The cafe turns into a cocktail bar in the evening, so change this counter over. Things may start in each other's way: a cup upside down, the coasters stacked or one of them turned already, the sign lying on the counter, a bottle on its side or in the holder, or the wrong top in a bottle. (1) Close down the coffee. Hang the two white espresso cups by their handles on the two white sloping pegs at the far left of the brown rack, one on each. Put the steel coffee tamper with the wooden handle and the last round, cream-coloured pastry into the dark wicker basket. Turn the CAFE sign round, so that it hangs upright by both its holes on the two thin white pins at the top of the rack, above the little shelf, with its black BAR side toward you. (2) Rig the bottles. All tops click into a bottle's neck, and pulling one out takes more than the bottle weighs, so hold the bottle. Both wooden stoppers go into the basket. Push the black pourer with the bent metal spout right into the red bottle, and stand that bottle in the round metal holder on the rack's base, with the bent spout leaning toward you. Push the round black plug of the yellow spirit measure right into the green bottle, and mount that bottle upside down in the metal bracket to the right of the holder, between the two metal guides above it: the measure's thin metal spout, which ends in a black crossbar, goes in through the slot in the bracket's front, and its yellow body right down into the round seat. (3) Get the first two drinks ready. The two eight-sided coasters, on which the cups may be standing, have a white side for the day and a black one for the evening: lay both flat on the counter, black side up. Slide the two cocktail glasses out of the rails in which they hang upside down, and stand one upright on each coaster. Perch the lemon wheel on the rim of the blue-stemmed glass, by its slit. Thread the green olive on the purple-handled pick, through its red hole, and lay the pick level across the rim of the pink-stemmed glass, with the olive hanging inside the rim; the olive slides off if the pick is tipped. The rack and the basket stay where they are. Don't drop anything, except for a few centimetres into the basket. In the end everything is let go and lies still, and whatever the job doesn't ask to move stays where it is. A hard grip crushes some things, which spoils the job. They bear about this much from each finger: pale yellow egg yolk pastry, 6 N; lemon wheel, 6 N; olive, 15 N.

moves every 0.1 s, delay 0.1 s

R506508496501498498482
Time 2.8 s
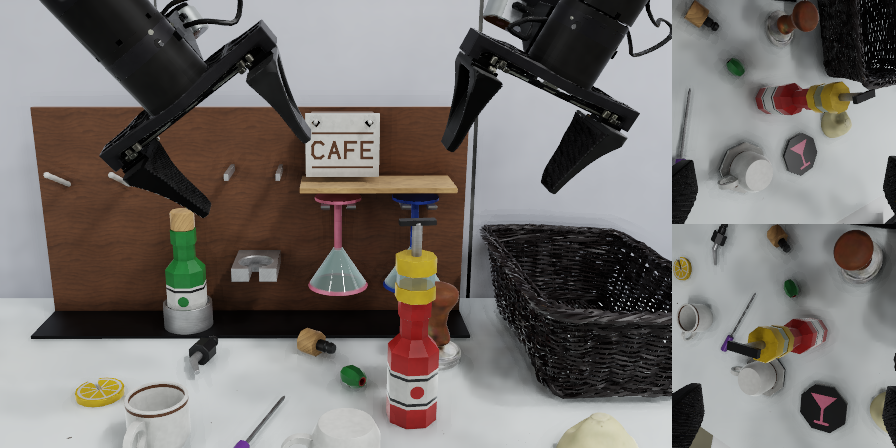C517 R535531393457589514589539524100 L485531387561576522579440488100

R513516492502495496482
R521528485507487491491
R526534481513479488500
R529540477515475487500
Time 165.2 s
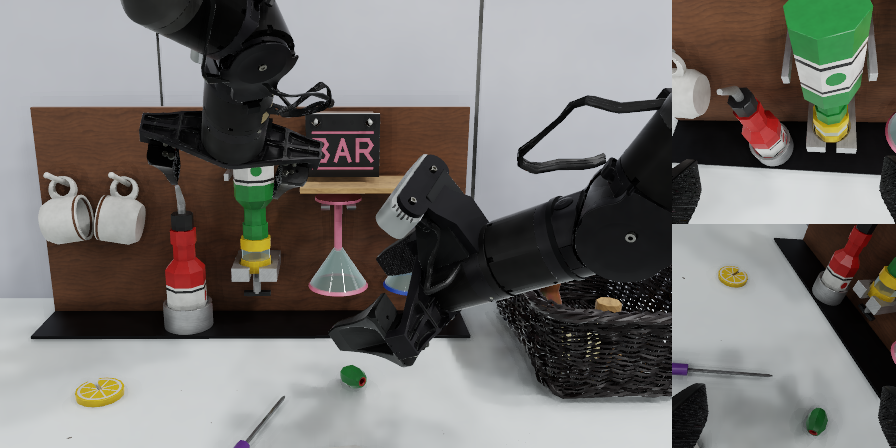C517 R505561386430548552544472585096 L473541422481565573598517510096

R507543448473512496500 L498503498
R510539451476511495500 L498503498
R508531463482509496500 L499502499
R505525473486507497500 L499501499
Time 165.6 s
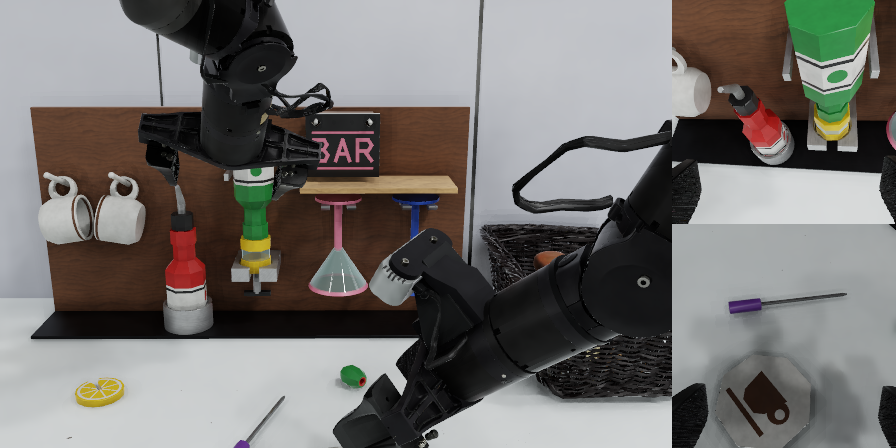C517 R508575368439566544554494584096 L473541422481565573598518510096

R499519488492504498500
R494518497496503499500
R495514500497501498500
R495507502
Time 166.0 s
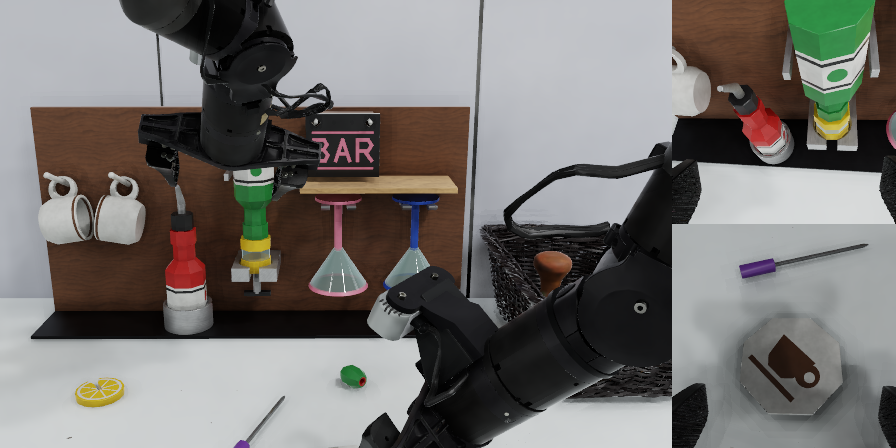C517 R509581363443571541559501581096 L473541422481566573598517510096

R494501503
R496501501
R496502500
R497502500
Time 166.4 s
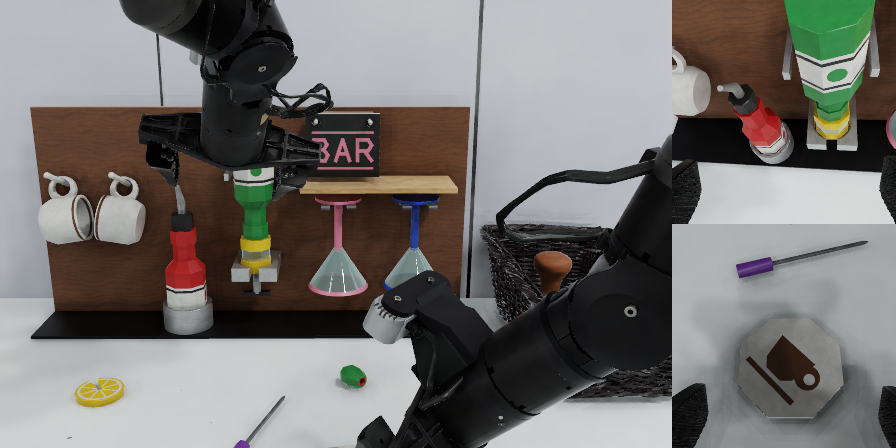C517 R508581364443571541559501581096 L473541422481566573598517510096

R497502500
R498502499
hold
hold
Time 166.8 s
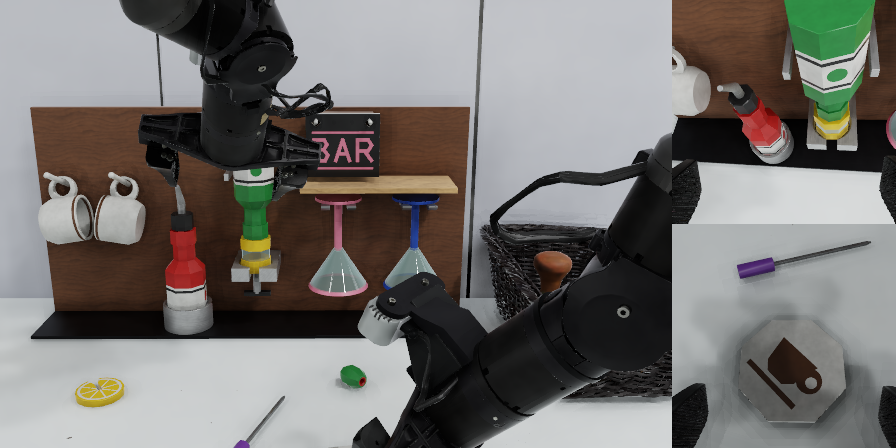C517 R507582364443571541559501581096 L473541422481566573598517510096

hold
hold
R496505504
R491511507
R488514509
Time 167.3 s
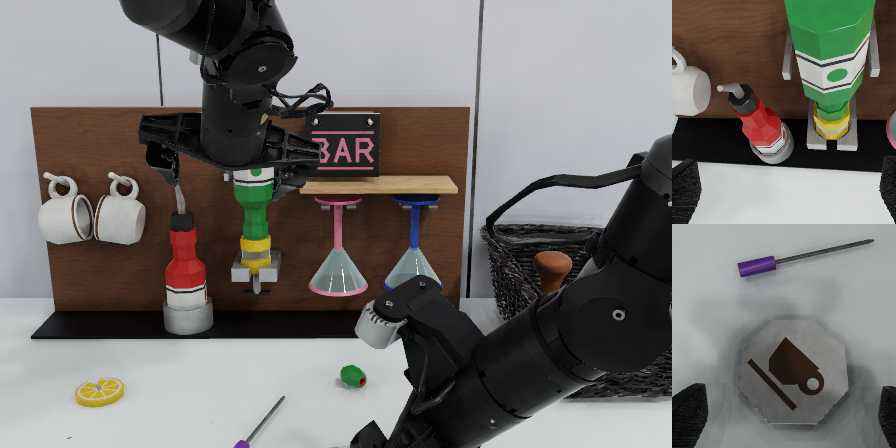C517 R507583364443572540558501581096 L473541422481566573598517510096

R486514510502500501500
R486510511502500502500
R488508511502500503500
R492503508502501503500
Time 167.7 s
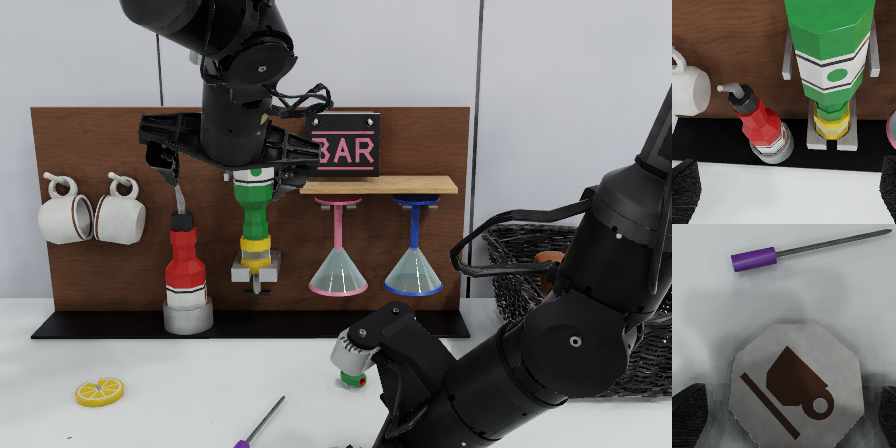C517 R503589367444573539557501582096 L473541422481566573598517510096

R495499505
R498499503
R499499502
R499499502
